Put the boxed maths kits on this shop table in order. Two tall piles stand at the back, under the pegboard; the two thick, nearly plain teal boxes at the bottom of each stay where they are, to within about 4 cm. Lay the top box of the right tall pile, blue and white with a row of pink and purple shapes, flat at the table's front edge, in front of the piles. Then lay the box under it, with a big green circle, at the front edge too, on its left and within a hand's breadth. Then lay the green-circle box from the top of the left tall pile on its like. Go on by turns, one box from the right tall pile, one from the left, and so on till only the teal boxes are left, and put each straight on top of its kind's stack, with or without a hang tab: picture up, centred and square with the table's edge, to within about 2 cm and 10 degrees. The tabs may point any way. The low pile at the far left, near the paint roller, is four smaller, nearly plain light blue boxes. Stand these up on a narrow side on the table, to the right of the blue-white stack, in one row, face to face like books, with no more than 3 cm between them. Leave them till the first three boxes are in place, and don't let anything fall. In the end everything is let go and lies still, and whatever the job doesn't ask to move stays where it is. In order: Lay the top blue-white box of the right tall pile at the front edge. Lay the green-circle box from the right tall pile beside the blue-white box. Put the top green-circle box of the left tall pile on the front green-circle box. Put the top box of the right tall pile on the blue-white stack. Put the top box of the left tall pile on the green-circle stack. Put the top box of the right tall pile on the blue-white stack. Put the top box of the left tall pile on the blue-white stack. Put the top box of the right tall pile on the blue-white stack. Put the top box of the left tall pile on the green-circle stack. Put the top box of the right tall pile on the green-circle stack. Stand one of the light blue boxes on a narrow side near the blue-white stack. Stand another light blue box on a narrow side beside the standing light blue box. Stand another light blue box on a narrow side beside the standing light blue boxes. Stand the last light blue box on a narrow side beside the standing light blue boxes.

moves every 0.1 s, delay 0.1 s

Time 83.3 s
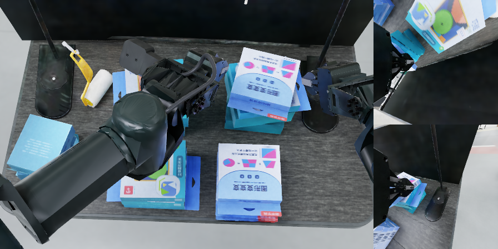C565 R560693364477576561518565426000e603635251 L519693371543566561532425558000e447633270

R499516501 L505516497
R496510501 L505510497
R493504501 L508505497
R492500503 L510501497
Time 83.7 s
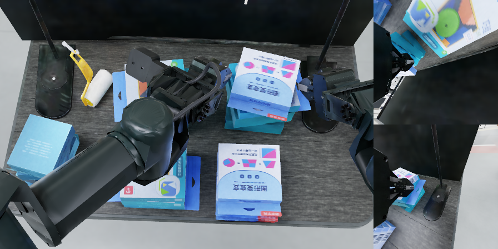C565 R559698364477576560518564426000e601636252 L521698371543566561532425559000e451633270

R493500503 L509501497
R496497502 L507497497e500495504
R497494500 L506494497e496494505
R497485500 L505484498
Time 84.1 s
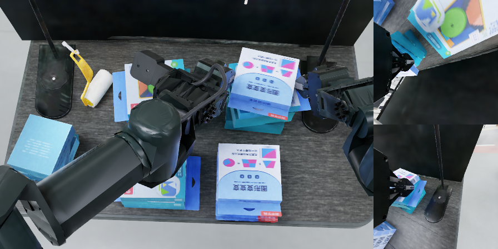C565 R557697365477577560518564425000e599636253 L523698370542567561531426559000e452633271

R497476501 L505476499
R498481502 L505483499
R497491502 L505492499
R497498500 L504499498
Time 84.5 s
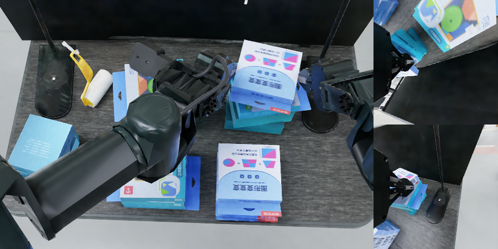C565 R557691365478577560518564425000e601635253 L523692370542567561532426559000e449631272

R497499500 L504499498
R497499500 L504499498
R497499500 L504499498
R497499500 L504499498
R497499500 L504499498
R497499500 L504499499
R497499500 L503499499
R497499500 L503499499
R497499499 L503499499
R498499499 L503499499
R498499500 L503499499
R498500500 L503500499
R497500499 L503500499
R498500499 L503499499
R494499486 L500499484
R491499473500498501500 L496499470500499500500
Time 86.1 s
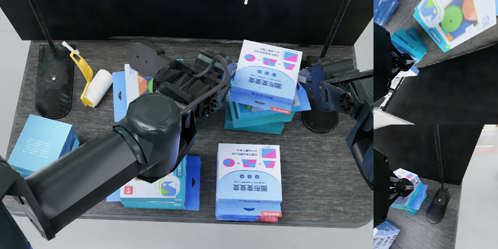C565 R557691364478576561517564425000e602636252 L523691369542567562532426559000e447632271

R490501471500497500500 L496501467
R492501472500496500500 L497502466499498499500
R491501471500494500500 L496502464500496500500
R492502470500494500500 L497503460500496500500
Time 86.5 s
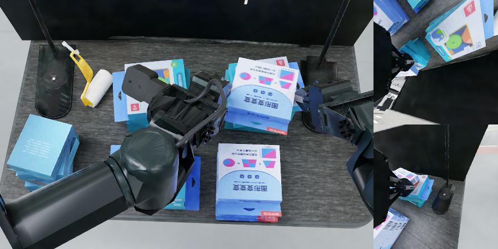C565 R554691353475576560520564426000e607637245 L520691357539566564529425560000e438637266

R494501481500496500500 L499504474
R494501481500496500500 L499504474499498499500
R491501476500494500500e508503483 L496502468499496500500
R492504470500493500500e509503481 L497506460499495500500
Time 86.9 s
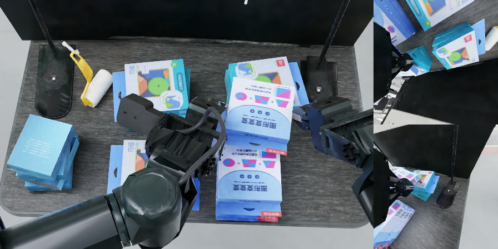C565 R552691344471576558525564428000e611637239 L517691346535566566525425562000e434641260

R494503481500496501500 L500505474
R494504481500497500500 L500507474499499500500
R491504474500495500500 L496506469500497500500
R491508469500495500500 L497510463499497500500e496515477
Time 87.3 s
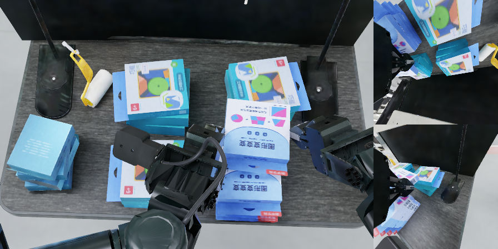C565 R550692335468576556529564429000e614637233 L516692335531566568521425563000e432645255

R491513471500496500500 L497515466e497514477
R491517472499497500500 L496519469499499499500
R493517482 L498518481
R496516491 L501517492
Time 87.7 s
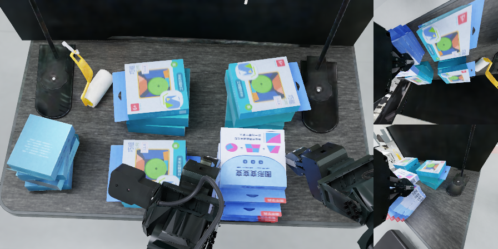C565 R548697325466576555532564430000e617637228 L514698323529566569519425564000e430650247

R497513497 L502512498
R497511497 L502508499
R501507497 L498504500
R505504496 L495501500
